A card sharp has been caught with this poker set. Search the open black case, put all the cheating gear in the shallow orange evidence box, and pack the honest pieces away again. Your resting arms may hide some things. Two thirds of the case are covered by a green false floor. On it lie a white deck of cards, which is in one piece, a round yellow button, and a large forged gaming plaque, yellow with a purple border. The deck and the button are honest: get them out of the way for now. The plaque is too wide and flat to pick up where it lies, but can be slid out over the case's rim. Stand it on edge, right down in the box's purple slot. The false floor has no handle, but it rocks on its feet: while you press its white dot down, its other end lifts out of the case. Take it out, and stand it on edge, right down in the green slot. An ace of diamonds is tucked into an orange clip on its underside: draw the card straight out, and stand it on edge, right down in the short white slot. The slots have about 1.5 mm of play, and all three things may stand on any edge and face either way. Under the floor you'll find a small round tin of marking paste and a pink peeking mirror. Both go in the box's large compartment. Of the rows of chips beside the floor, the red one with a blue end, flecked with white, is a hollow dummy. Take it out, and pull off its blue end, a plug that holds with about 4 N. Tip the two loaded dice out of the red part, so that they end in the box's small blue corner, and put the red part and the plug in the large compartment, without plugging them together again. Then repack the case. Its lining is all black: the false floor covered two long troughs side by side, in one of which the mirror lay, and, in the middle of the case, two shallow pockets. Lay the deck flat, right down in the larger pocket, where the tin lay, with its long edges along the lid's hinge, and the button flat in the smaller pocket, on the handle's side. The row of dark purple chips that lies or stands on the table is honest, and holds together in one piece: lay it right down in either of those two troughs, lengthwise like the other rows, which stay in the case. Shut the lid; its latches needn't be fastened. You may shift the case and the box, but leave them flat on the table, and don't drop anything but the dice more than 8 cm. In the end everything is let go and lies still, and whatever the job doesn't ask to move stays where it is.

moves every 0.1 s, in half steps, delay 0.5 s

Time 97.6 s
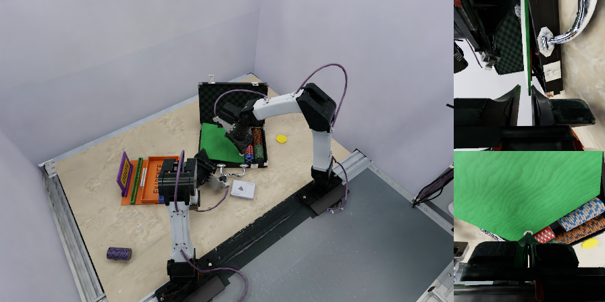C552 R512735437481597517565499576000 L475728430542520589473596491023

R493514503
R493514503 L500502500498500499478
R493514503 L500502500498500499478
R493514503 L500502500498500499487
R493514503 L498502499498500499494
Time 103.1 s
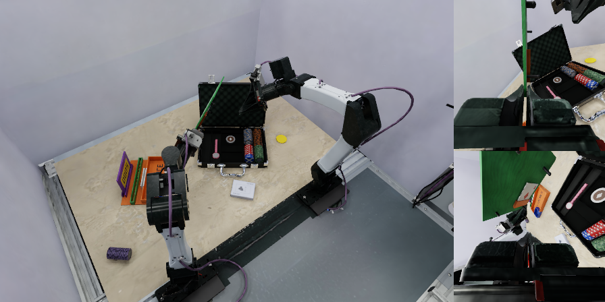C552 R507677442407537496536592518000 L467691430534483592590536473005

R453438508490512532500 L500396466527492465496
R469450510493510524500 L495420469523492475496
R474452509495510521500 L493434473521492481496
R478456507496508519500 L493438475520492485496
R478462507496508517500 L496436475523492489496
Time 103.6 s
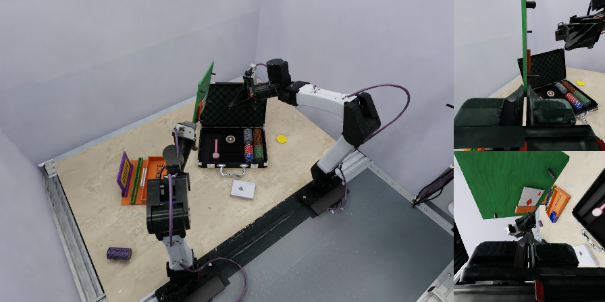C552 R497668440402519496519598510000 L469679428526473593596513477005

R479468505497508515500 L497430473524492490496
R481470506497508515500 L497428473526494491496
R481470506497508515500 L497426473526494491496
R481468506497506515500 L496428475526494494496
R487472505499506512500 L496430475526494494496
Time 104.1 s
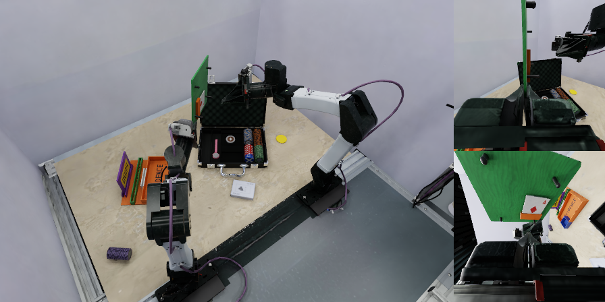C552 R492664441400509500509600504000 L469677427521472594598502479005

R492474504500506510500 L496430475527494497496
R496476502503504507500 L496430475527494497496
R497478500503504507500 L496432478526494499496
R498480499502502504500 L497440480523496499496
R498480499502502504500 L496456488520496500496
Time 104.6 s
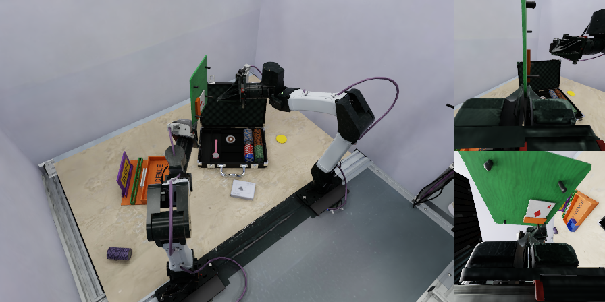C552 R489662442400504502504600500000 L469677427520471594598499479005

R498482499 L499476492513498499496
R500482500 L500488497507500500496
R500482500
R500482500 L503504502
R501484498 L502506504
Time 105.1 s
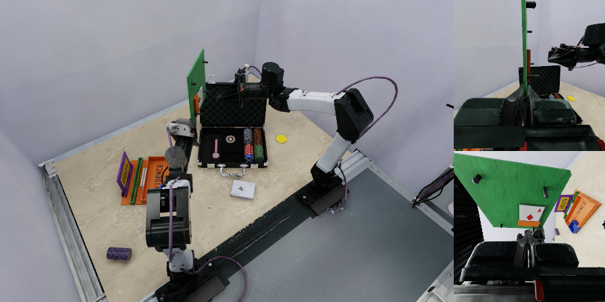C552 R489662442400503503503600500000 L469669424516464592598499482005

R501484498 L502508504
R501486498 L502510504
R501488498 L502510504
R501492498 L502508504
R502496497 L502508504
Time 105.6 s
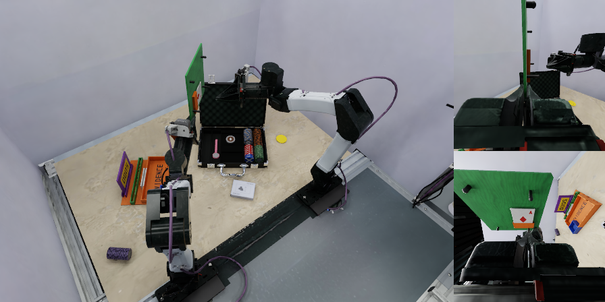C552 R488661442400503504503600499000 L469667423516459590598500483005

R502498497 L502508504
R502498497 L500508503
L500508503
L500506503
L499504502
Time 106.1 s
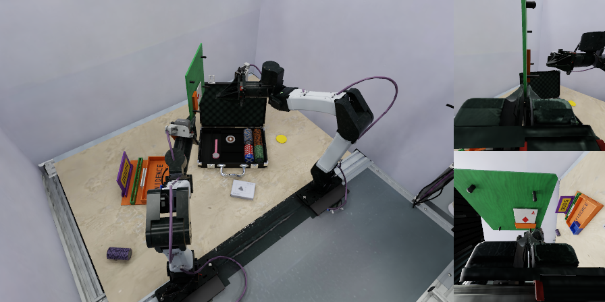C552 R488660442400502504502600500000 L469667423516459590598500483005

L499504502
hold
hold
hold
hold
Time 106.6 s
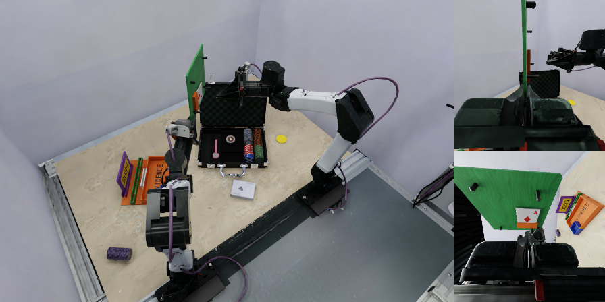C552 R489659442400501504501600501000 L469667424517460590598500482005

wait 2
R495504511494500501540
R488504523492498501540
R480506528489498502540
R474510533487496501540
R468512524487496501540
R467508516490494500526
R466504510493496500505
R465502507494496501500
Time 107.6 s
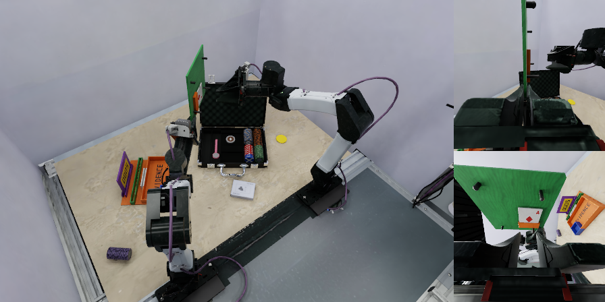C552 R488658443400500503500600500041 L469668424517461590598500482005

R465504504
R464508506
R472512512
R472510515
R474510516
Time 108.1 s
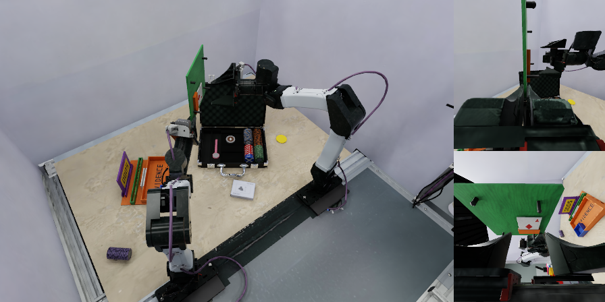C552 R483659445400499501499600495081 L469668424517461590598500482005

R472508515
R471512514497504498500
R470514515495504497500
R470514518495504497500
R476514517495504497500
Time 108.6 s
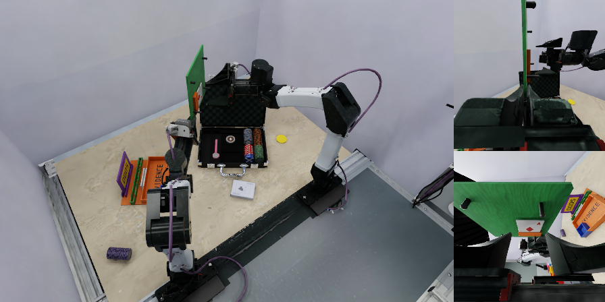C552 R479658444400499499499600495081 L469668424517461590598500482005

R481516516495504497500
R487516515496504495500
R488516516496504495500
R488516516496504495500
R488518516496504495500
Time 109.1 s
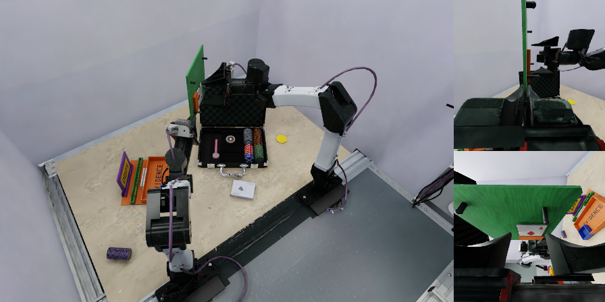C552 R475658444400498499498600495081 L469668424517461590598500482005

R490520515496504495500
R493518510496502495500
R497510505
hold
hold
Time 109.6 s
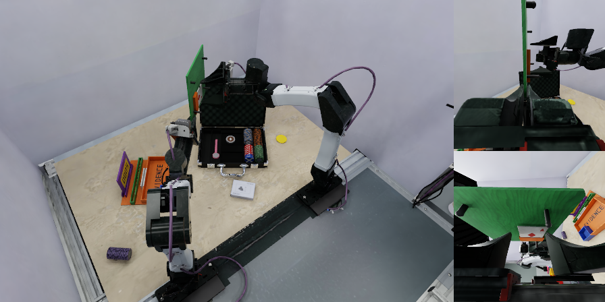C552 R475657445400498499498600495081 L469668424517461590598500482005

hold
hold
hold
R501500498500500500463
R501500498500500500464
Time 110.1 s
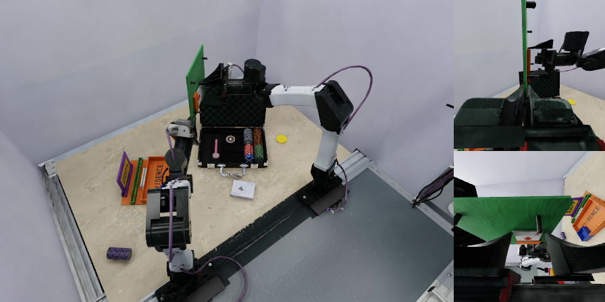C552 R474660446400500501500600494081 L469668424517461590598500482005

R501500498500500500474
R501500498500500500483
R501500498500500500483
R501500498500500500483
hold
hold
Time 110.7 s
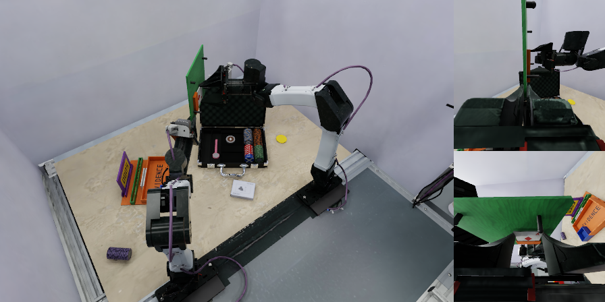C552 R474660446400500501500600493062 L469668424517461590598500482005

R504500508496500502490
R509500519492502501490
R510500524489502502490
R509502526485500504490
R510502531490500503490
R509502536494502501490
R511498537502502501490 L498496499
R511494540507504500490 L498492499
R511494543512506501490 L498492499
R511496537516504499490 L500494500
R505498523507502500490 L500496500
R503500517500500500490
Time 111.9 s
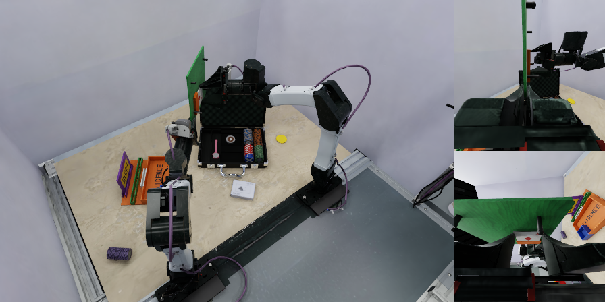C552 R474661447400501498501600492062 L469669424517462591598499482005

R503502520492500501490
R505504521488500504490
R505502521483500503490
R504500518484500506490
R504498515492498504490
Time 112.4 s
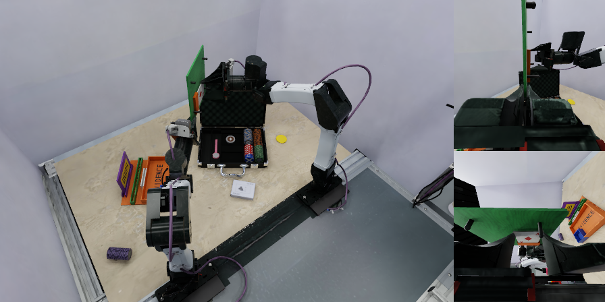C552 R475660451400501501501600496062 L469668424517461590598500482005

R504496515498498503490
R507496515506500502490
R505494513512500501490
R505494511516500502490
R503494510517498500490
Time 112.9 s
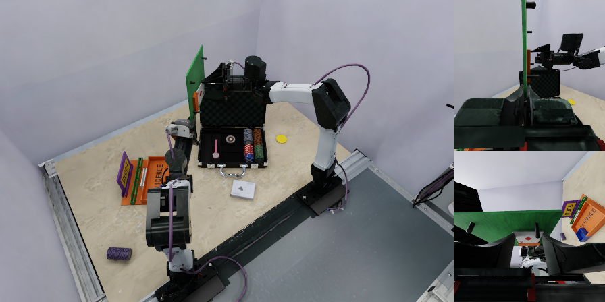C552 R475661452400501501501599490062 L469668424516461590598500482005

R504498508509498501490
R506498509499498502490
R506500509
R506500509
R504500508
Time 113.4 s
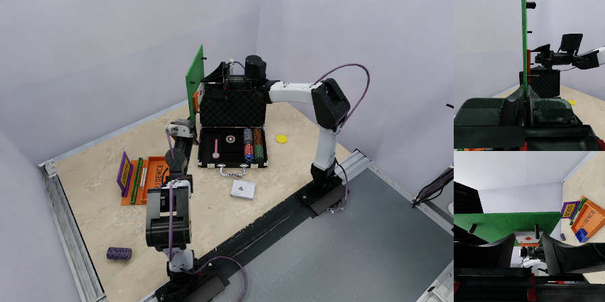C552 R475661453400501502501600494062 L469668424516461590598500482005

R504500508
R504500508
R504500508
R501500506
R500496500
